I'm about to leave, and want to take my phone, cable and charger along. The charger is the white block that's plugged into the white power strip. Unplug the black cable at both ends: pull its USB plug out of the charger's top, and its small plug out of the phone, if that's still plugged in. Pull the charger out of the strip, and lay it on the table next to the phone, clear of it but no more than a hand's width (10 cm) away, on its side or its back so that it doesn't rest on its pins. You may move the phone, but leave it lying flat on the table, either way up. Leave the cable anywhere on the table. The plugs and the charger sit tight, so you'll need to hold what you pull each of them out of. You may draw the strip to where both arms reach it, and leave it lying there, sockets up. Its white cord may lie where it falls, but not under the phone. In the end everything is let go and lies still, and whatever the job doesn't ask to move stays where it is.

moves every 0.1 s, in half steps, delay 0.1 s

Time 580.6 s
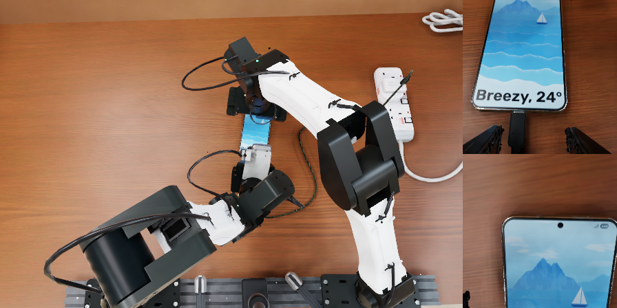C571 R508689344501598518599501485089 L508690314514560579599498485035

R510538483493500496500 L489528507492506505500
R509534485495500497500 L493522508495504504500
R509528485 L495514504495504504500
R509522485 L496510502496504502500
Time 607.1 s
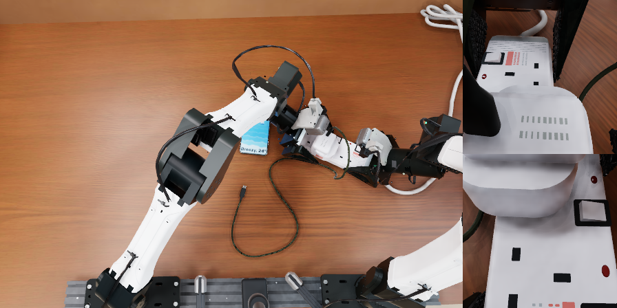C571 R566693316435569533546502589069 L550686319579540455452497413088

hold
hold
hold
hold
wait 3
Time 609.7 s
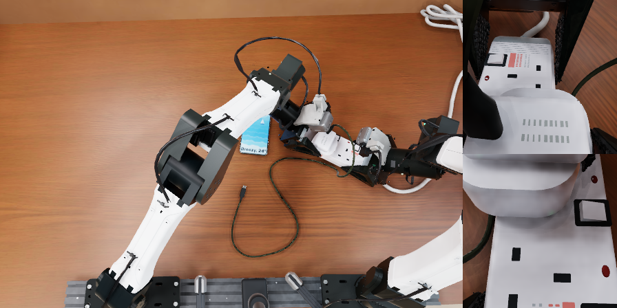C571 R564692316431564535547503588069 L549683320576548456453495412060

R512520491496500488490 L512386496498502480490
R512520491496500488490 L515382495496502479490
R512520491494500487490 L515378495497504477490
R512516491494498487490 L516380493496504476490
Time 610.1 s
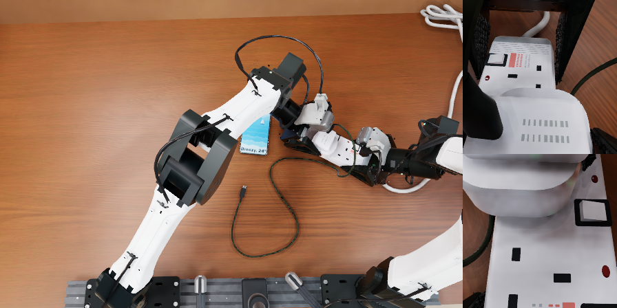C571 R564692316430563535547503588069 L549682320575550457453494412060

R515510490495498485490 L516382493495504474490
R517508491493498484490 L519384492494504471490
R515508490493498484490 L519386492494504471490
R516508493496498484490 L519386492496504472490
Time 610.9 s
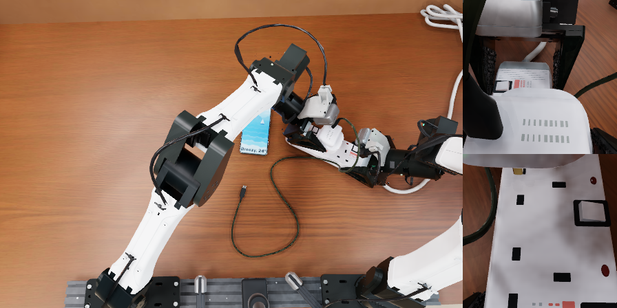C571 R564693315432566533546503589069 L552661320580541456451502413060

R509498501499502495490 L496544495491500504490
R509498501499502495490 L491610499485496521490
R509498501499502495490 L490618501486496524490
R509498501 L491606504489496522490
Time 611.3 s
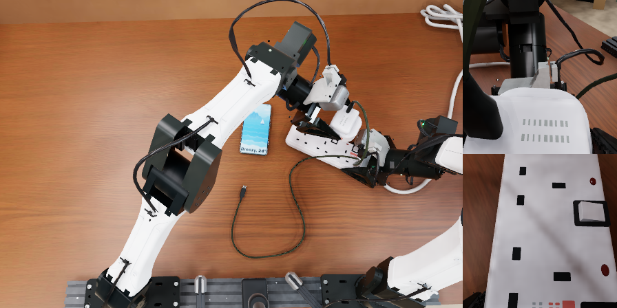C571 R565693315433567533546502589069 L552656319582535454450504413060

R506498501 L493580503494498517490
R503496502 L495544504498498511490
R502496501 L498514503
R501496503
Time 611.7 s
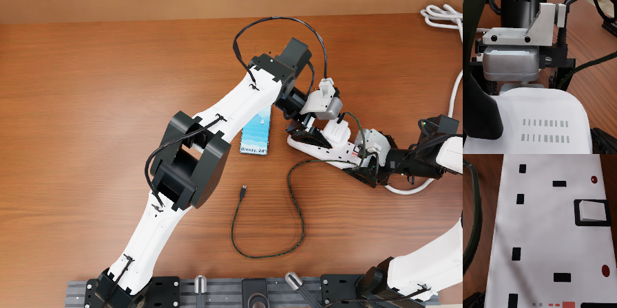C571 R565693315435568533546501589069 L551667319579540454451496413060

R501496503
L500496500
hold
R499496502
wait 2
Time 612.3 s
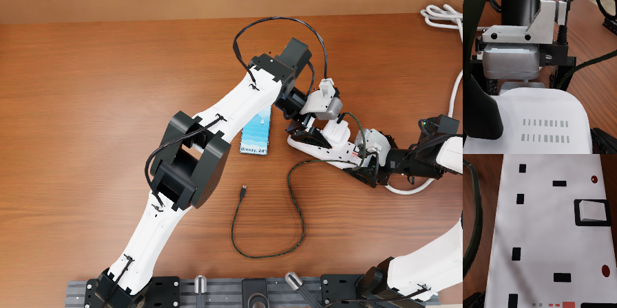C571 R566693315435569533546501589069 L551667319579541454451497413060

hold
hold
hold
R499498502502500501520
R499498502502500501520
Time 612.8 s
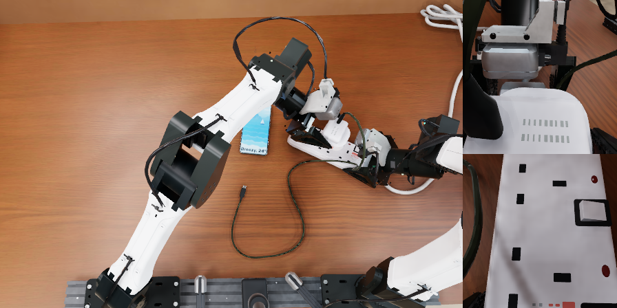C571 R566693315435569533546502589070 L551667319579541454451497413060

R499498502502500501517
R490492505506496506500
R491482504506496506500
R493470503506496506500
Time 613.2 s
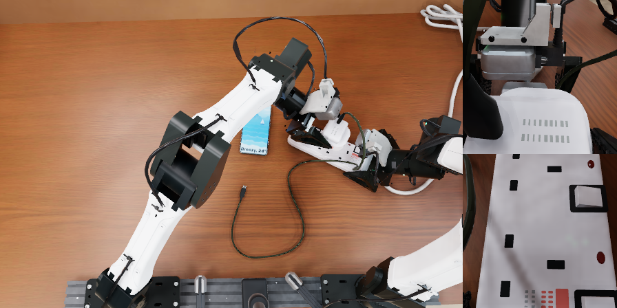C571 R567694315437571532548502588087 L551667319579541454451497413060

R499442502506496506500
R505418503510496506500
R502400513517496510500
R493394519523496516500
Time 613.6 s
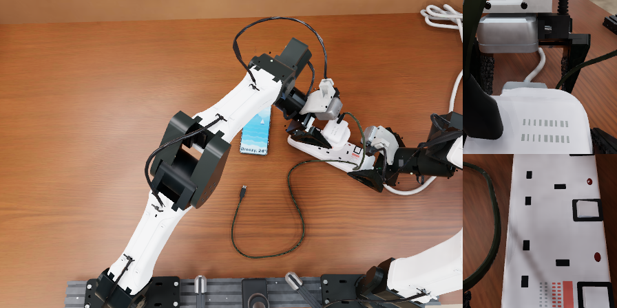C571 R568684313436571531548506587087 L551667319579541454451497413060

R477390526527498528500
R468386530529498536500
R464386529530498539500
R464388529529500541500
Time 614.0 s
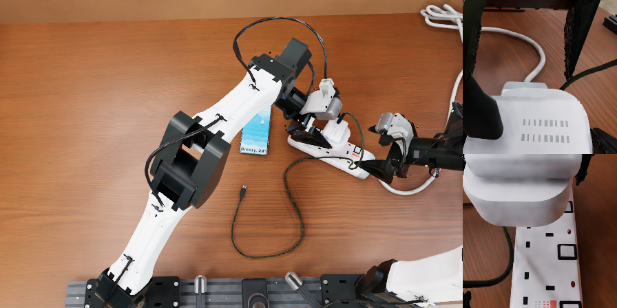C571 R566669316429559537548504588087 L551667319579541454451497413060

R466400526527500537500
R469412521522500534500
R473432514516498528500
R478446510512498523500
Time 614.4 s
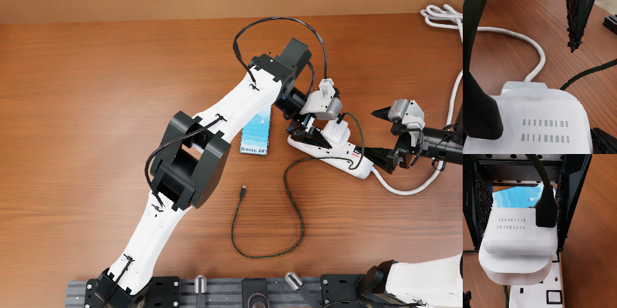C571 R563658319423546544550501587087 L551667319579541454451497413060

R483462509510498518500
R485470505508498514500
R488476504507498511500
R488478504508498510500
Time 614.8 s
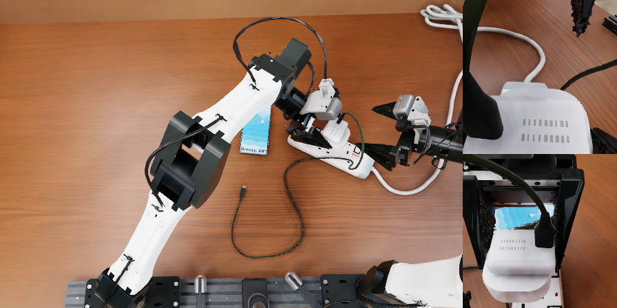C571 R562656320421542544550503586087 L551667319579540454451497413060

R489480503508496507500
R489482503506496509500
R491486504507496504500
R493490503505498503500
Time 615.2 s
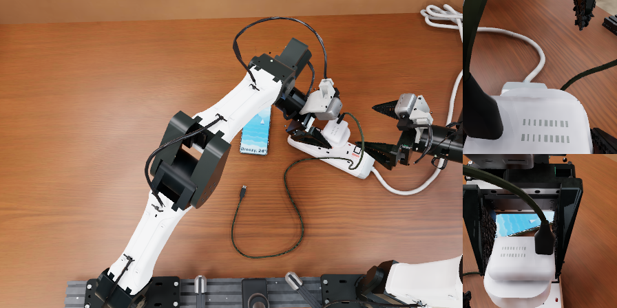C571 R562654320420540545550503586087 L551667319579540454451497413060

R495494501
R496496500
hold
hold
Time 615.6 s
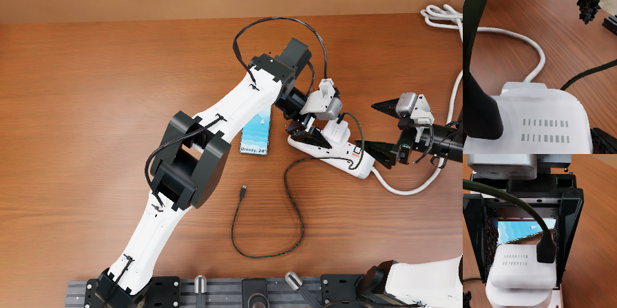C571 R561653320419538545549502587087 L551667319579540454451497413060

hold
hold
R490508505500500500460
R479512511500502500460
R469518509495504501469
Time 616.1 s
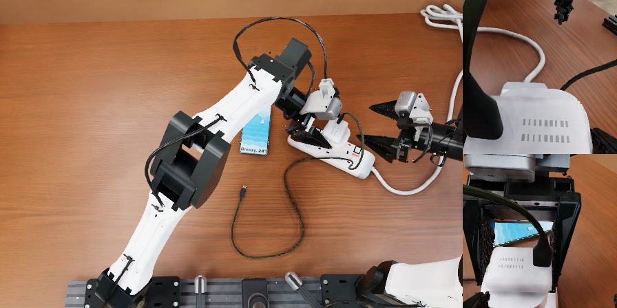C571 R560652323420537547548495587048 L551667319579540454451497413060

R463528499484506507487
R474530493479506508494
R481534493479508508500
R485532498484508504500
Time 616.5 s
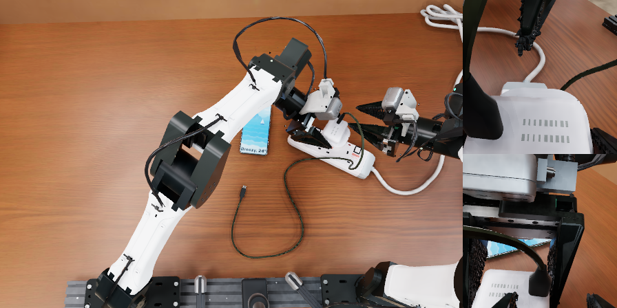C571 R555653325419536547549495587036 L551667319579540454451497413060

R481534496483506501500
R488530493483506501500
R491530495486506501500
R491530495488506500500
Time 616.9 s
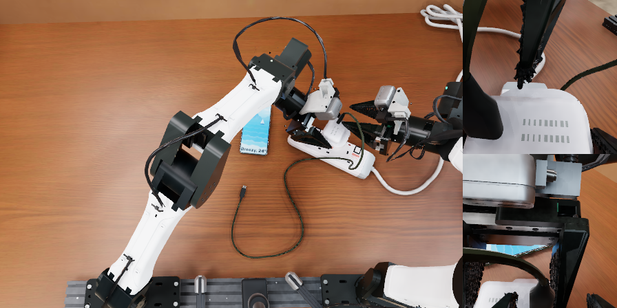C571 R553654326419536547549497587036 L551667319579540454451497413060

R489532496487504499500
R487534494486504501500
R493532496487506499500
R498532492487506499500
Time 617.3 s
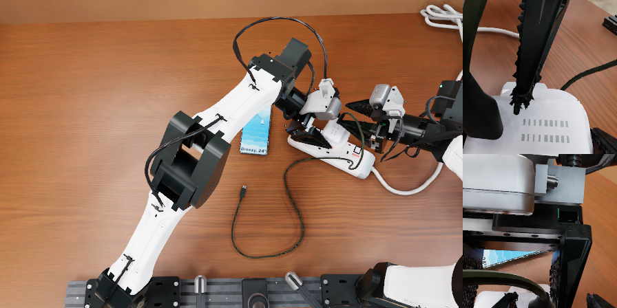C571 R551654327419535547549497587036 L551667319579540454451497413060

R501530491487506499500
R502528492489504498500
R501528491489504498500
R501528491489504498500
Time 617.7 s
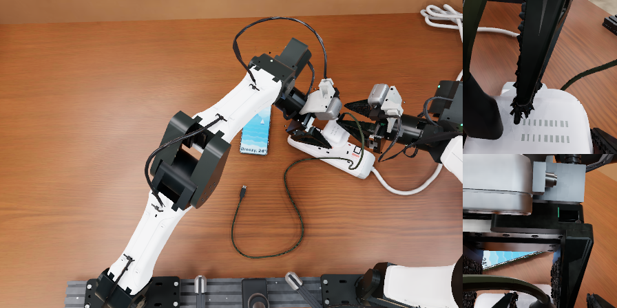C571 R551655327419536547550499587036 L551667319579540454451497413060

R502524492491504499500
R502514497
R503508499
R502506501
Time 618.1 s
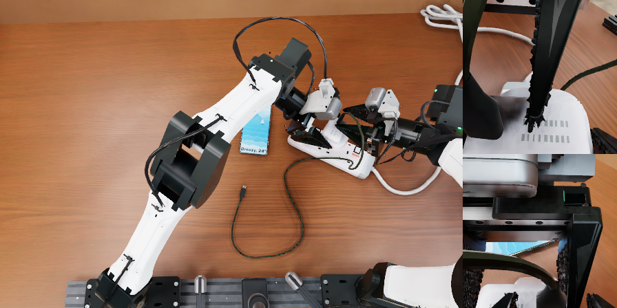C571 R551658326420538547551501586036 L551667319579540454451497413060

R500504500
R501504498
hold
hold
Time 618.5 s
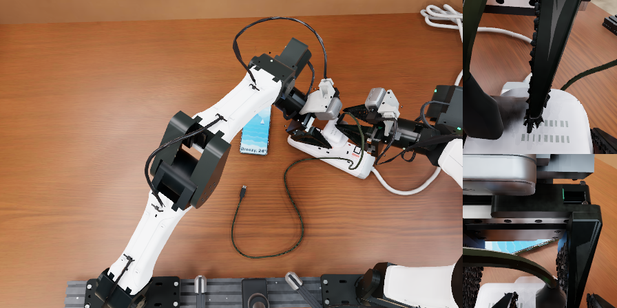C571 R551658326420538547551501586036 L551667319579540454451497413060

hold
R500502500500500500464
R500502500500500500464
R500502500500500500487
R500502500500500500487
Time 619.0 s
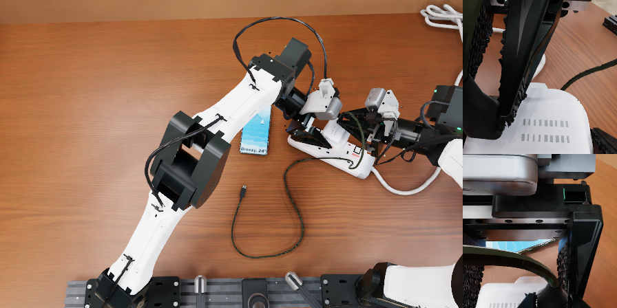C571 R551658326420538547551502586014 L551667319579540454451497413060

R500502500500500500487
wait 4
R502496501
R502492501
R502484501
R502478501
R501466503
R502456504
R502444504
R501432505507498500490
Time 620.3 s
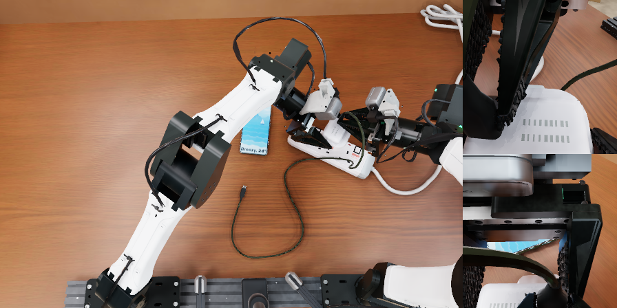C571 R551657325421540546552505585014 L551666319580539453451496413060

R499420506512498500490 L500504504
R499410506514498499490 L499508506
R499404506516498500490 L498514508504498505490
R498398508518498501490 L497522510503498507490
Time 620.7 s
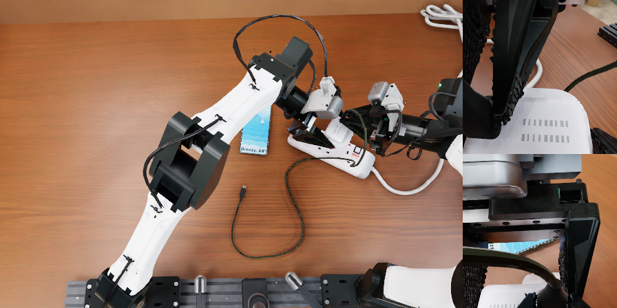C571 R551654325421543544553508585014 L552663318580536453450498414060

R497396510520496502490 L497528510502496508490
R497394510522496502490 L495532509502496508490
R494400510526496504490 L492538509501496510490
R490404508526494507490 L490540508499496513490
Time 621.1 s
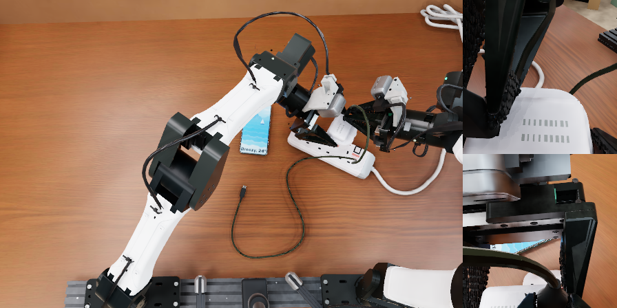C571 R552651325423546544553509584014 L553661318581535453449501414060

R491406506524494507490 L490542505497496512490
R491406506524494507490 L490540508499496513490
R490406508525494508490 L491540506499496513490
R489406507527494509490 L492540509500496512490
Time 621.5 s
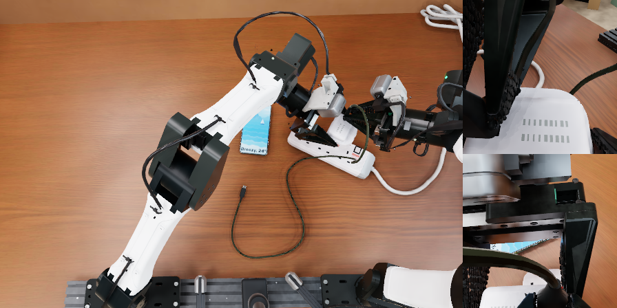C571 R552651325423547543553509584014 L553660318581535453449501414060

R488412504527494509490 L492540509500496512490
R493454500513496506490 L498518496492500502490
R500512500 L510490480491506492490
R505532503488502500490 L514472476492508486490
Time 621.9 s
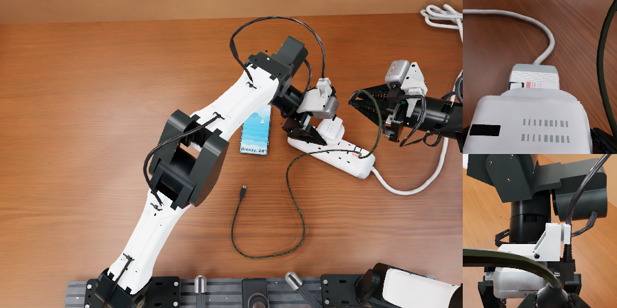C571 R550636326419536547550498587014 L549670322578546458454498411060

R505532503489502498490 L513472478492508486490
R503526502492502498490 L511472481494506487490
R503518499 L509476485495506490490
R503514499 L508482486496504491490
